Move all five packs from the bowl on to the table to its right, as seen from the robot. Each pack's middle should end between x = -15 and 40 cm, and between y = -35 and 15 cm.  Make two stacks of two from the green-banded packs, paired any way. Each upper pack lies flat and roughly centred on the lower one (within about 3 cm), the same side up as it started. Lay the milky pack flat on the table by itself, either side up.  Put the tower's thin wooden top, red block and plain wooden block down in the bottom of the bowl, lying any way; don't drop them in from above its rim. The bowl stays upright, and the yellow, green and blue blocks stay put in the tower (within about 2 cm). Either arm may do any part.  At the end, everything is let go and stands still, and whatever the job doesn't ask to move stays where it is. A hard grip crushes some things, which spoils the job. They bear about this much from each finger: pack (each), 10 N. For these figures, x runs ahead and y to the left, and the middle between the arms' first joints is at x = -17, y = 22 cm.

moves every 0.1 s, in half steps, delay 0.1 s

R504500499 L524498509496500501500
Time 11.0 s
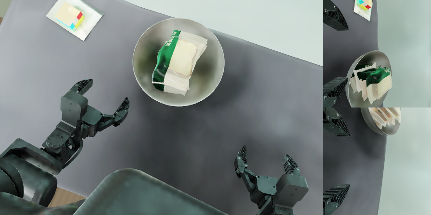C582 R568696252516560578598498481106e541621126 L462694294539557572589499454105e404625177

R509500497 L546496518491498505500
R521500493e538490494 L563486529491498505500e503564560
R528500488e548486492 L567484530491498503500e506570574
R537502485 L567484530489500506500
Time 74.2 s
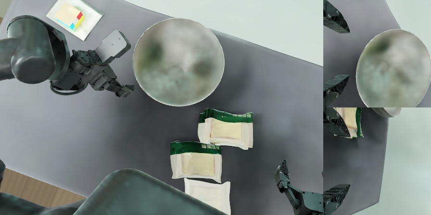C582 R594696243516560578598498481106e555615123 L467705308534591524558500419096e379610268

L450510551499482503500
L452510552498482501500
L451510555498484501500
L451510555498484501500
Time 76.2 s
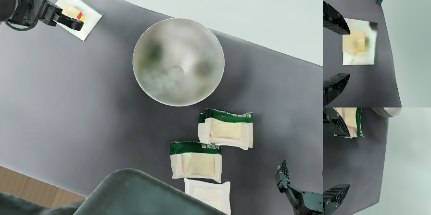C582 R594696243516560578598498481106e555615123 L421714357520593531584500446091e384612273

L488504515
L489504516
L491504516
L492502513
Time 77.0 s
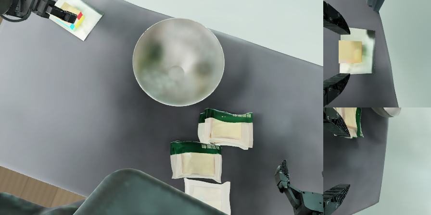C582 R594696243516560578598498481106e555615123 L416714363520593531584500446091e387613276

L497502503
hold
hold
hold
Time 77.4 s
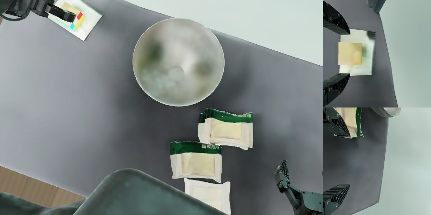C582 R594696243516560578598498481106e555615123 L415715364520593531584500446091e388614276

hold
L506520504
L508538510
L510546509
L506544513
L507542515
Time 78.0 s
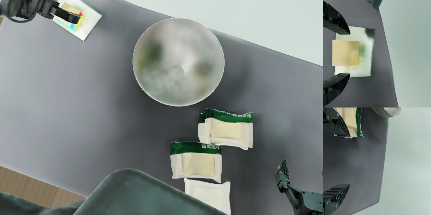C582 R594696243516560578598498481106e555615123 L417722366520593531584500446091e393618278

L506540513
L503522508503498501494
L499506503503498501494
L499500498500500500488
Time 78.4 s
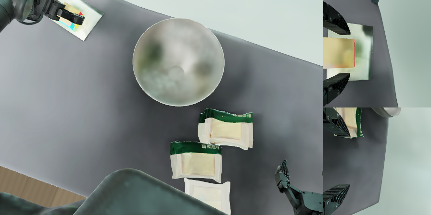C582 R594696243516560578598498481106e555615123 L418728368520593532585501447088e399622280

L497500499500500500488
L498500501500500500488
L498500501500500500488
L500500500500500500488
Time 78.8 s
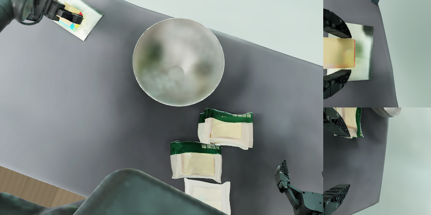C582 R594696243516560578598498481106e555615123 L418728368520593532585500447074e398622280

L500500500500500500488
L500500500500500500488
L500500500500500500488
L500500500500500500494
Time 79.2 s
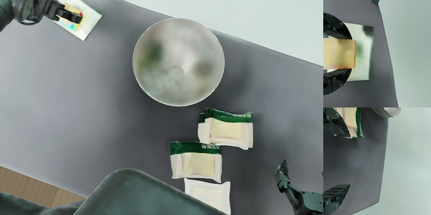C582 R594696243516560578598498481106e555615123 L418728368520593532585500447067e398622280

L500500500500500500494
L500484500500500500494
L500466500500500500504
L499446503
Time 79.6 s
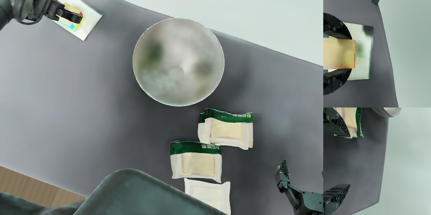C582 R594696243516560578598498481106e555615123 L418726368520593532585500447067e397621280

L501436502
L501458502
L501486502
hold
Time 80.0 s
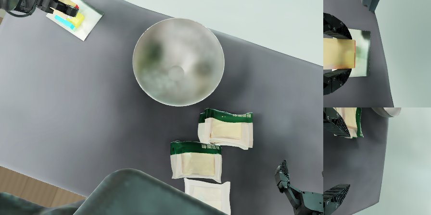C582 R594696243516560578598498481106e555615123 L418717368520592532585501447067e392616279

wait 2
L523494488
L545486478500502500500
L561478475
L561478475500504500500
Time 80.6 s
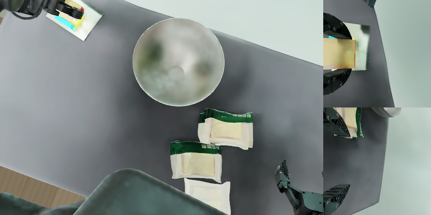C582 R594696243516560578598498481106e555615123 L424715365520593532584501446067e391616278

L563478474499506498500
L563478474
L562478473500504500500
L565478474500506500500
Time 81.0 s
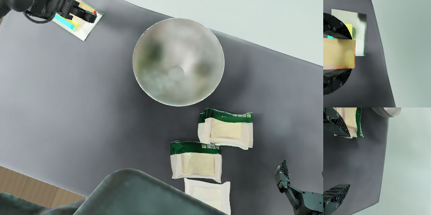C582 R594696243516560578598498481106e555615123 L436711360520593531583501444067e391617277

L565478474499506498500
L563478474499506498500
L563478474500506500500e518524496
L565478474502506499500e520526497
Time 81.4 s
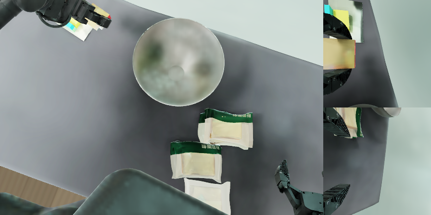C582 R594696243516560578598498481106e555615123 L449707354521593530581501441067e393619277

L568478475501506497500
L563478474
L563478474499506498500
L564476476499506498500
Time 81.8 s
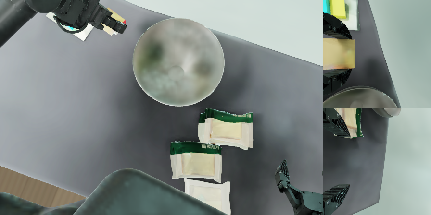C582 R594696243516560578598498481106e555615123 L461703348522593529579500438067e398624277

L564480476501506497500
L568482477501506497500
L565490474e528506514
L569492473499506498500e527502516
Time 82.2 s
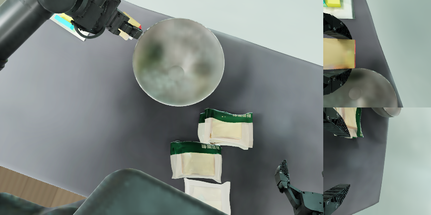C582 R594696243516560578598498481106e555615123 L474699343524593528576500435067e403627279

L563498474500506500500
L565498474500506500500
L566504471
L565508474500504500500
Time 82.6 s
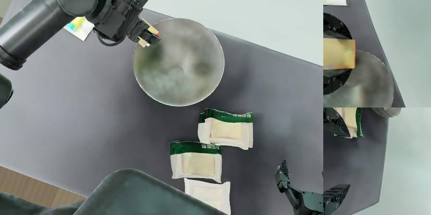C582 R594696243516560578598498481106e555615123 L487699337525593527574500433067e410630281

L559526474e530506507
L554538478499504498500e525504506
L545548478
L545548478
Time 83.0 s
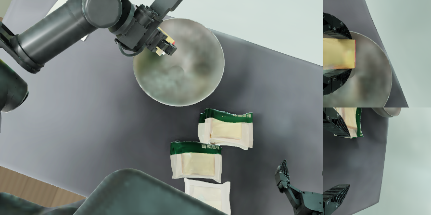C582 R594696243516560578598498481106e555615123 L499705332526593527572500431067e417632281

L545550476501502497500
L543554477
L543554477509502490500
L545552478517502482500
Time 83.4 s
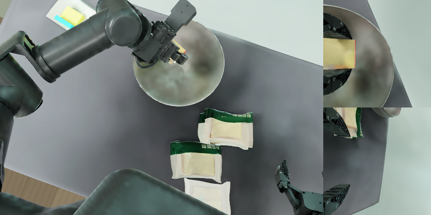C582 R594696243516560578598498481106e555615123 L508714329529591529572500430067e422636279

L521536476511502488500
L516532478509500490500
L523530494516500486500
L521538480512502485500
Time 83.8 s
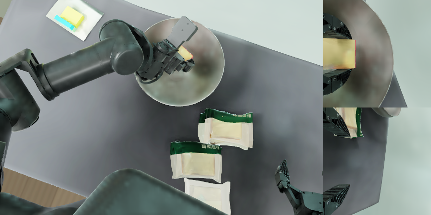C582 R594696243516560578598498481106e555615123 L515721327538584539571500430067e420641273

L509528484506500492500
L502522493505500496500
L504520499506500494500
L504522494504500494500
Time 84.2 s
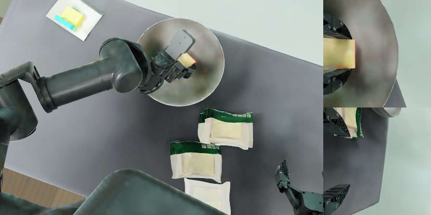C582 R594696243516560578598498481106e555615123 L517726325544578544571500430067e419643268

L502520493
L503516497503500497500
L504514499505500496500
L503518495503500497500
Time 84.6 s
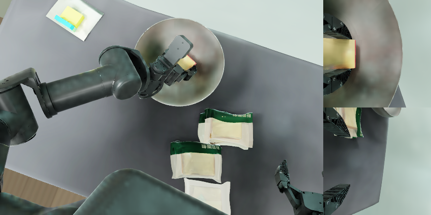C582 R594696243516560578598498481106e555615123 L518730325546576546571500430067e419645266

L504514494
L501506497501500497519
L502502499501500497519
L500502500500500500515
